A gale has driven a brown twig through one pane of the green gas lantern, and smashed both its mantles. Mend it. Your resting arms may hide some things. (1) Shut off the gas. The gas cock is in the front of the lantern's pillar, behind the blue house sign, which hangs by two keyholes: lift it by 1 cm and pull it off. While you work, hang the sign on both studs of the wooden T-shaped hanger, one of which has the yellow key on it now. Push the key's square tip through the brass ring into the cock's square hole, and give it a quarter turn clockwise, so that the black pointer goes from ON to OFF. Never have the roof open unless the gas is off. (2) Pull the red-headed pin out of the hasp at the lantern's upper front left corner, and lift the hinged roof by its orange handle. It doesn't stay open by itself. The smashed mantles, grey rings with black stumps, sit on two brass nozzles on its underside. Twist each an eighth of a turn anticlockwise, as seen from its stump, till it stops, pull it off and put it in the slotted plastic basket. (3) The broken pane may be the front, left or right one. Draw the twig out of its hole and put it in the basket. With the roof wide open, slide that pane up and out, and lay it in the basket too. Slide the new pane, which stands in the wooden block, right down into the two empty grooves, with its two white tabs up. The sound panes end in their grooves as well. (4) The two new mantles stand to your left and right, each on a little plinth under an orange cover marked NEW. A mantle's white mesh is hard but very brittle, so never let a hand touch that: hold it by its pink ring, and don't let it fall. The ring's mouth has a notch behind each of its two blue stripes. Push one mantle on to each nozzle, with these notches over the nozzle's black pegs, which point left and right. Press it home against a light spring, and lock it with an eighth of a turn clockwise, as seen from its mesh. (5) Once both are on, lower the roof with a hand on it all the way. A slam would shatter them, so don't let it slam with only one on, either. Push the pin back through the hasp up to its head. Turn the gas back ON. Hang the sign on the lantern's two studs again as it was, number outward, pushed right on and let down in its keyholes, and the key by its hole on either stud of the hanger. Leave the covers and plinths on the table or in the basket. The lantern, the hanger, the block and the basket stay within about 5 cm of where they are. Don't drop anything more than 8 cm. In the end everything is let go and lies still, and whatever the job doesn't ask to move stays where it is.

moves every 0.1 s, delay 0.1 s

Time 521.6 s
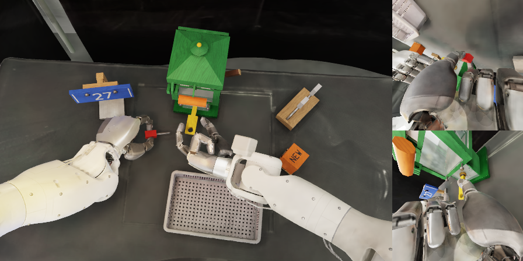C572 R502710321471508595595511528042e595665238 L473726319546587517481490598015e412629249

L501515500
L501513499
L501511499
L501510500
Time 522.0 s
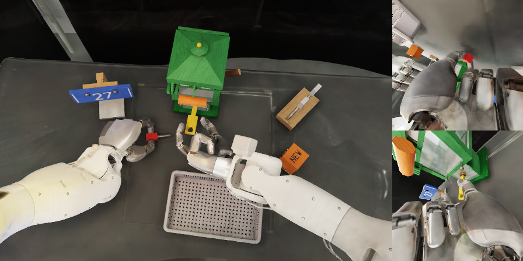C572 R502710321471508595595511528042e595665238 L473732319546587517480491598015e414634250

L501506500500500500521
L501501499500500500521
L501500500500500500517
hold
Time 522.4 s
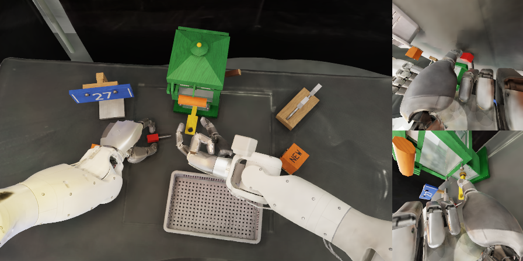C572 R502710321471508595595511528042e595665238 L473734319546587517480491598030e415635250

hold
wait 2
L502494499
L504488499
L503486500
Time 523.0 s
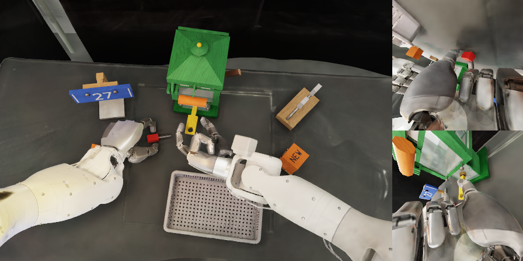C572 R502710321471508595595511528042e595665238 L474732319546587517480491598031e415634250

L503487500
L503486500
L504486500
L504486500
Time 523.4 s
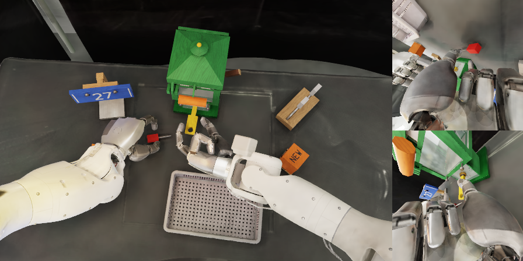C572 R502710321471508595595511528042e595665238 L475727319546587517480491598031e414630250

L503489500
L501495501
hold
hold
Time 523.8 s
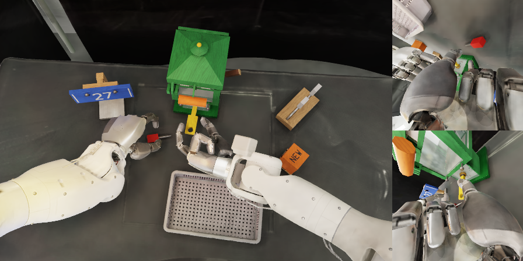C572 R502710321471508595595511528043e595665238 L477723319546587517480491598031e413628250

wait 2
R499499499501498497500e501497502
R499497498505494489500e503488507
R502496497510489478500e506476512
R510495499515487469500e509466514
R521494502518487464500e511459514
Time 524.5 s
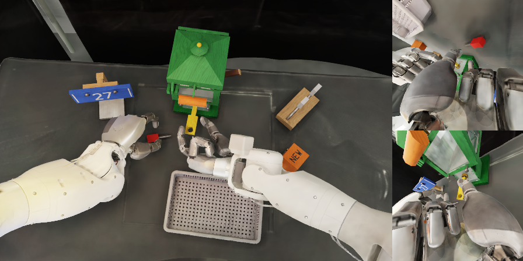C572 R502709320461505592591485539043e597658241 L476723319546587517480491598031e413628250

R532492507519488462500e512455511
R541489511519491463500e511456506
R543487513518494467500e510461502
R537488512514496474500e508470500
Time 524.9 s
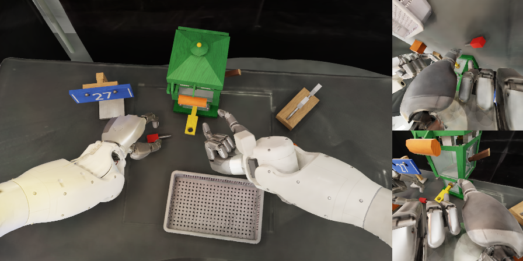C572 R515706322450505586560430539043e601641245 L476723319546587517480491598031e413628250

R523491507508498485500e505482499
R509496502503499494500e502493499
R502500500
hold
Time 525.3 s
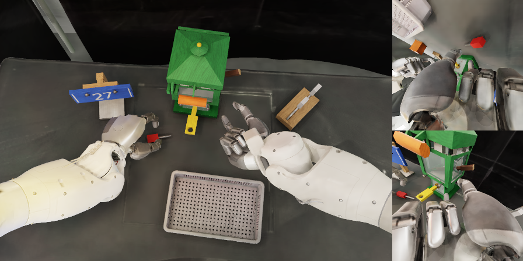C572 R523703325448505585545416532043e602633245 L476723319546587517480491598031e413628250

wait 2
R501504507505496487500e490493508
R506503527519488459500e468476524
R511483548533483439500e450460530
R509468545531486450500e457464521
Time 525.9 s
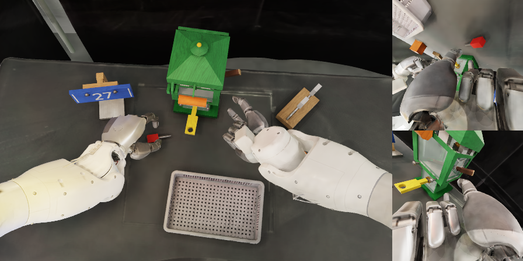C572 R526705332442512581503401517043e595628250 L476723319546587517480491598031e413628250

R502479521514493479500e480483508
R500496504502499496500
hold
hold
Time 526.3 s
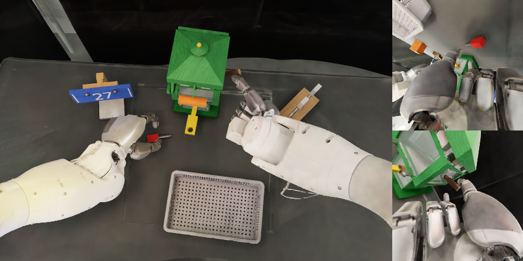C572 R527699341439514578472404496043e586621255 L476723319546587517480491598031e413628250

hold
hold
R497501504502498499490
R495501509504496498490
R496502511502497499500
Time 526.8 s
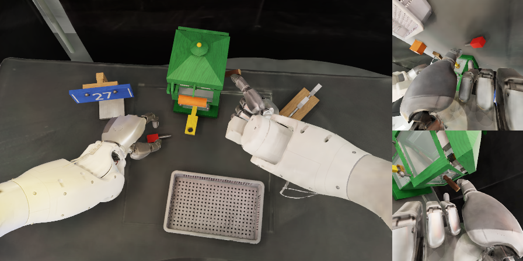C572 R526699342438513577471404493037e585621255 L476723319546587517480491598031e413628250

R497501513
R498500508
R498500508
R498500512
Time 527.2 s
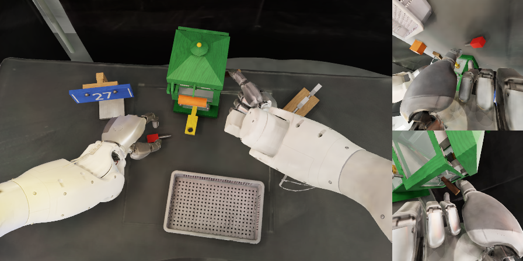C572 R526699346437513576471405492034e582622256 L476723319546587517480491598031e413628250

R497500508
R498500502500500500467
R499500500500500500467
R500500500500500500493
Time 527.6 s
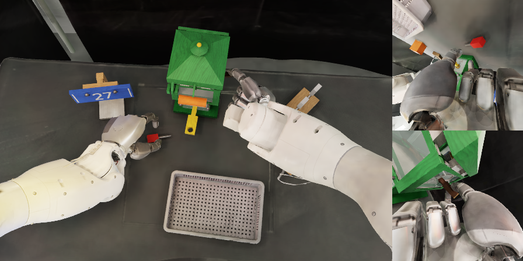C572 R525699349437513576471405492009e580623257 L476723319546587517480491598031e413628250

R500500500500500500494
R500500500500500500494
R505497500
R510494500
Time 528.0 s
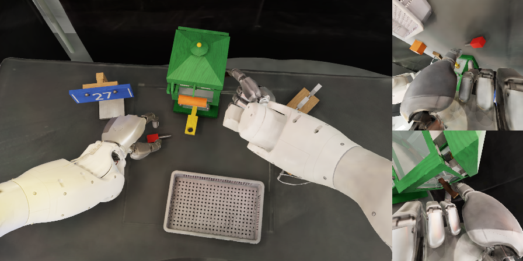C572 R525699349437513576471405492009e580623257 L476723319546587517480491598031e413628250

R513493500
R513493500
R513492500
R512492500
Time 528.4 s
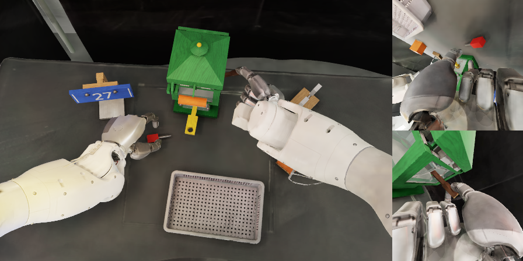C572 R530696349437513576471405492009e584621256 L476723319546587517480491598031e413628250

R508495500
R509496500
R512495500
R514494500
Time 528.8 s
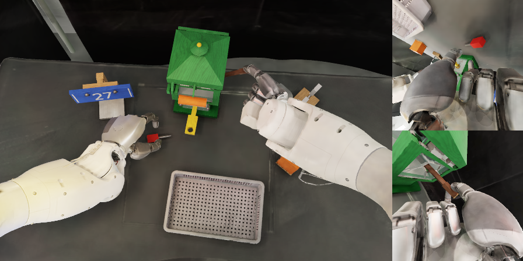C572 R534694349437513576471405492009e586619254 L476723319546587517480491598031e413628250

R513495500
R513495500
R514494500
R511495500
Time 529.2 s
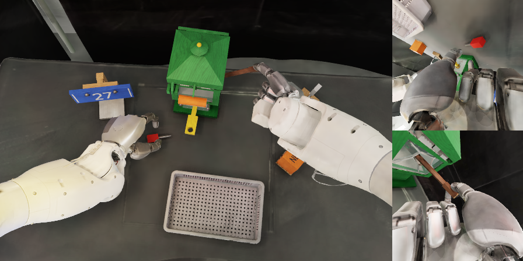C572 R540692349437513576471405492009e590617252 L476723319546587517480491598031e413628250

R510496500
R512496499
R514495500
R513495500
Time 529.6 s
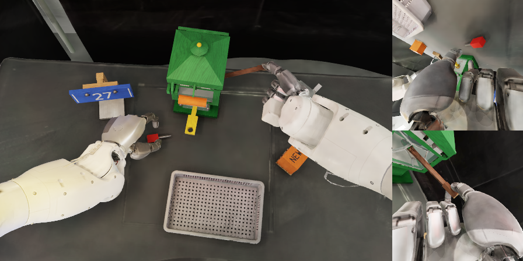C572 R545690349437513576471405492009e592615251 L476723319546587517480491598031e413628250

R512495500
R511495500
R510496500
R507497500
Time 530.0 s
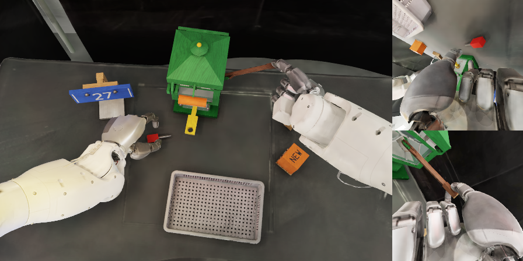C572 R550688349437513576471405492009e595613249 L476723319546587517480491598031e413628250

R507494499
R508491499
R509489500
R509489500
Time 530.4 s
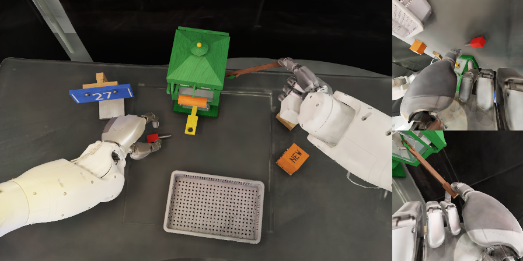C572 R553685349437513576471405492009e597612247 L476723319546587517480491598031e413628250

R510489500
R509489500
R505494500
hold
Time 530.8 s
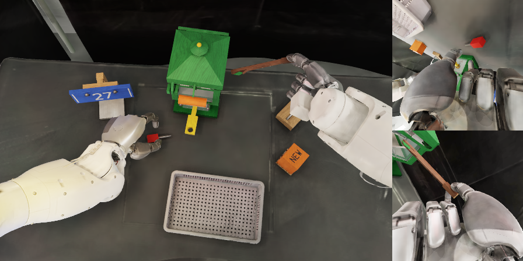C572 R557681349437513576471405492009e599609245 L476723319546587517480491598031e413628250

hold
hold
R496504492493500500494e494490500
R495510472478502497494e481466499
R503508457469506495494e471449494
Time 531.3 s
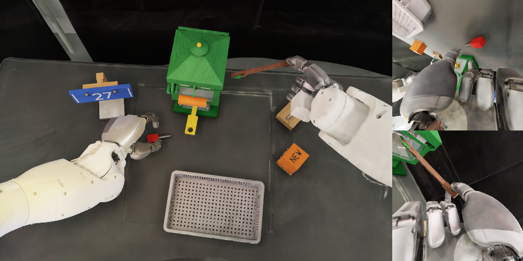C572 R556683345437521575470405502009e597606245 L476723319546587517480491598031e413628250

R511500464477507495494e475457492
R508497485491503497494e488481495
R502499497
hold
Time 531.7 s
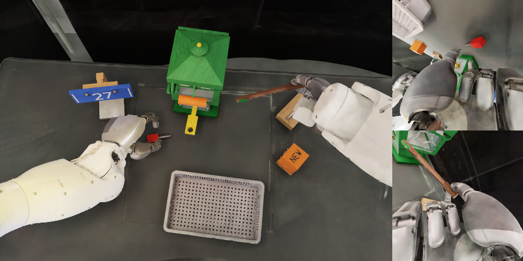C572 R559684334444544570466410529009e589592243 L476723319546587517480491598031e413628250

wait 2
R466521473488497501494e488499506
R403563399461490501494e460499517
R425549417469491500494e468499514
R434545387464490496494e461502513
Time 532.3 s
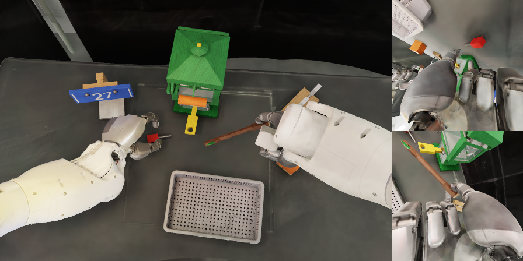C572 R540696315439559553465420549009e582592246 L476723319546587517480491598031e413628250

R455531413472493496494e471501509
R470520426478494496494e476503507
R486510457488497497494e487501503
R495504485496498499494
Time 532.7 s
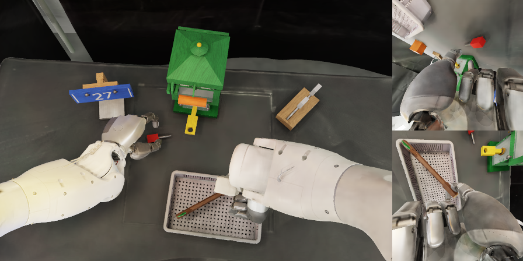C572 R521708280439577519455447572009e570593250 L476723319546587517480491598031e413628250

hold
hold
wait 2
R500506500
R500512500
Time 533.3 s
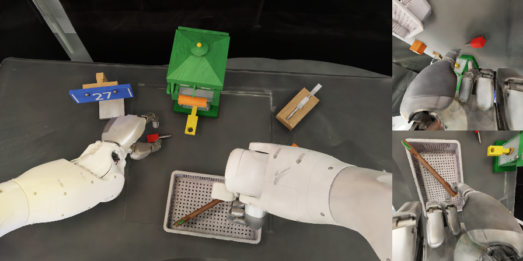C572 R520710276440578516454450573009e569593251 L476723319546587517480491598031e413628250

R500514500499501499494
R499514500
R500515500
R500510500
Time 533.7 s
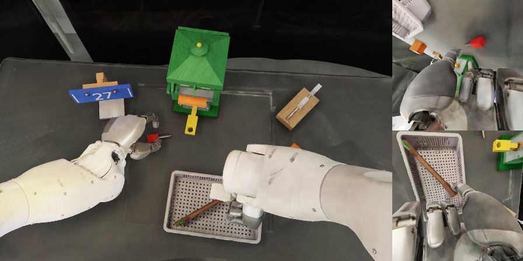C572 R520715276440579515454451574009e567597253 L476723319546587517480491598031e413628250

R500509500
R500512500499500500494
R500514500
R499514500
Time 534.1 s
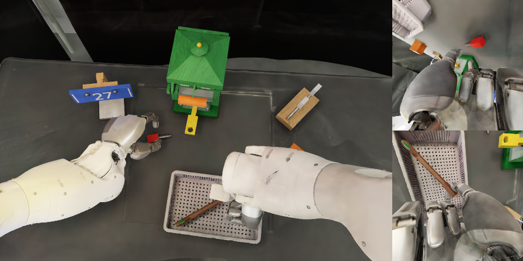C572 R520719276440579515454451574009e566601254 L476723319546587517480491598031e413628250

R499514500499500499494
R500510500
R500508499e504509503
R500509500e505510503
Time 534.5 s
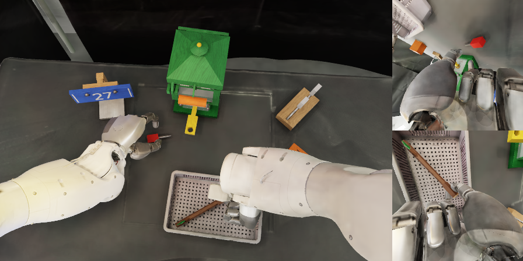C572 R520725276441580514453452575009e565605256 L476723319546587517480491598031e413628250

R500505500500501500525
R500501500500500500525
R500500500500500500518
hold
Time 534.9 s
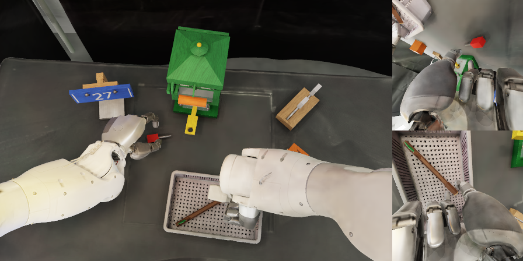C572 R520727276441580514454452575027e566607257 L476723319546587517480491598031e413628250

hold
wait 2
R502495497
R503489495
R503487495
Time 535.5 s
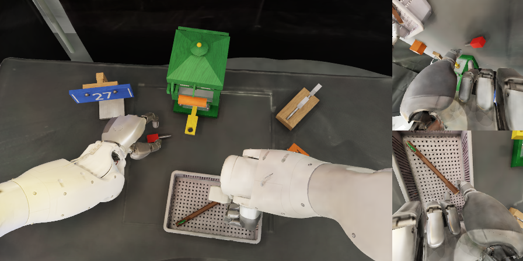C572 R520725275441580514454453575030e567606256 L476723319546587517480491598031e413628250

R502487494
R502487494
R503487495
R503487495
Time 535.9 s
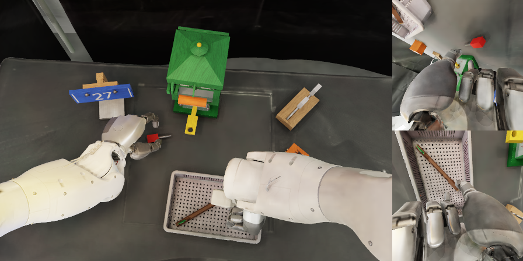C572 R521720272441580514454453575030e569601254 L476723319546587517480491598031e413628250

R502490496
R501495499e496493497
Re494496499
hold
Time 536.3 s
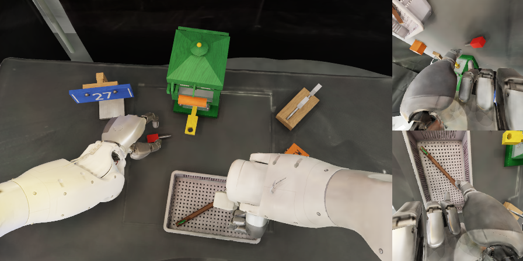C572 R522717271441580514454452575030e569598253 L476723319546587517480491598031e413628250

hold
hold
L498499498500501500500e497500498
L495497494499505502500e490499494
L489494490498510505500e482497488
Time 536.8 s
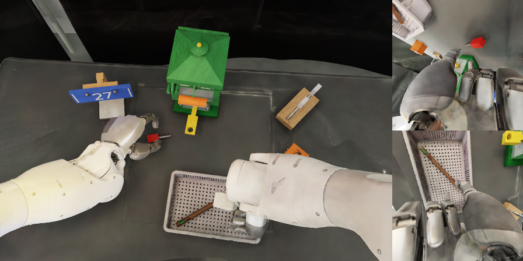C572 R522717271441580514454452575030e569597253 L476723318546587516482492598031e411627249

L482492487498513508500e476496482
L474490484498514510500e472496477
L465488483498514513500e470495472
L457488484498513516500e470495469
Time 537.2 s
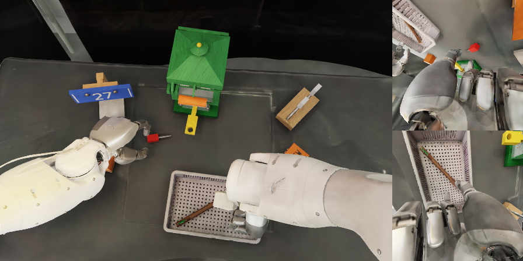C572 R522717271441580514454452575030e569597253 L468719311536593504503494600031e402626241

L451488485499511517500e473495468
L449488487499508517500e476495468
L452488490499505516500e481496471
L461491492500502513500e486497477
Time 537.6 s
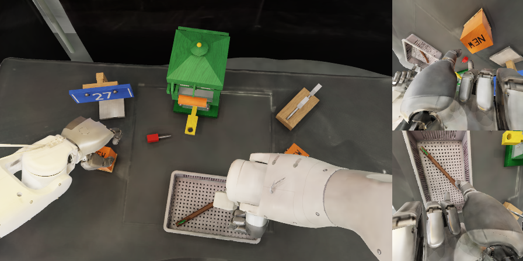C572 R522717271441580514454452575030e569597253 L447714305511599498520500598031e392624229

L476494495500501508500e492498486
L490497498e497499494
L498499500
hold
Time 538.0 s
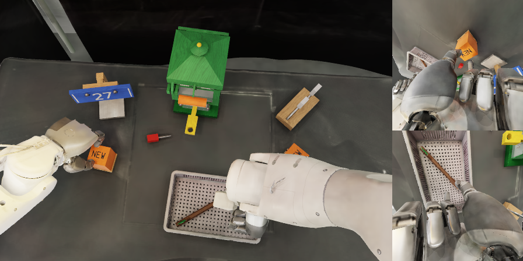C572 R522717271441580514454452575030e569597253 L439712303501600498521502598031e389623223

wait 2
R503500502502496499500e498497499
R511497508508487495500e491490496
R520493514514477490500e483482493
R525489519516471487500e478478490
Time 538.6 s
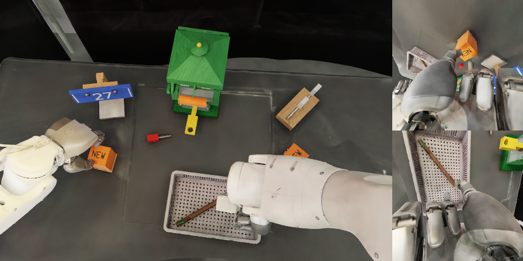C572 R526716273444582513441449563030e566595252 L439712303501600498521502598031e389623223

R526486520514470487500e477478488
R522485517511474488500e480481488
R514490510507483492500e487488492
R505496504503493497500e495495497
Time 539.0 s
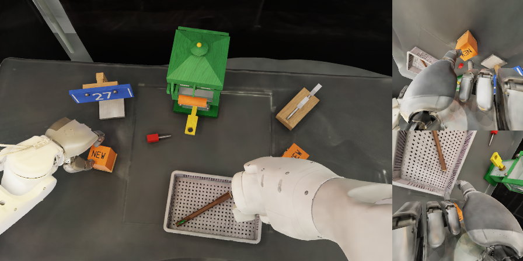C572 R536711280454588508415453525030e558587247 L439712303501600498521502598031e389623223

hold
hold
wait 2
R502500501e500500500
R506500504501496498500e500500500
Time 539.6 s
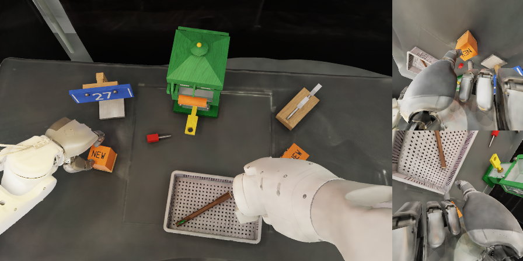C572 R537711281455589508414454521030e557586247 L439712303501600498521502598031e389623223

R511501507503492496500e501501501
R515501510504489494500e501502501
R519501512504486492500e501502501
R522501514505484491500e501502501
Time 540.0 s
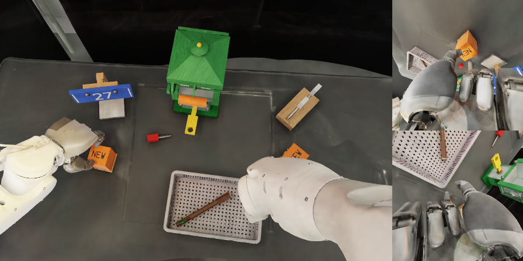C572 R541711284459591507409459510030e557586247 L439712303501600498521502598031e389623223

R524501515505482491500e501502502
R524500515505480490500e501502502
R523500514504479489500e502502502
R523500513503478489500e502503502
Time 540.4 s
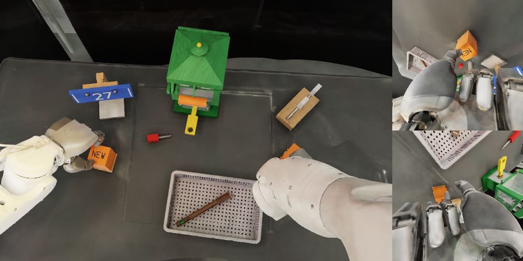C572 R552711291473596504406475477030e558587247 L439712303501600498521502598031e389623223

R522500512503479490500e502502502
R519500510502479490500e501502502
R517500508501480490500e501502502
R515500506500482491500e501502501
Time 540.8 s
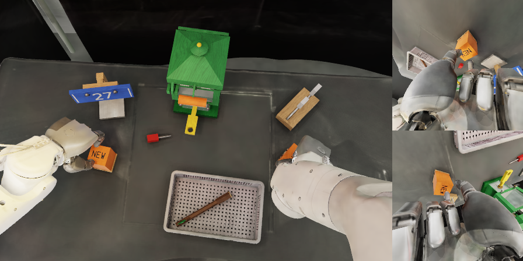C572 R562711296488599502416490447030e558588248 L439712303501600498521502598031e389623223

R513501504500484493500e501502501
R510501503500487494500e501502501
R508501501500491495500e501501501
R505500501500495497500e501501500
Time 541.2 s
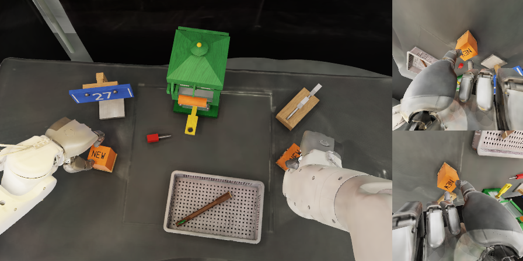C572 R567711298498600500429499429030e559588248 L439712303501600498521502598031e389623223

R502500500e500500500
hold
hold
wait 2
R501506500499500501540 L499505500500500500539
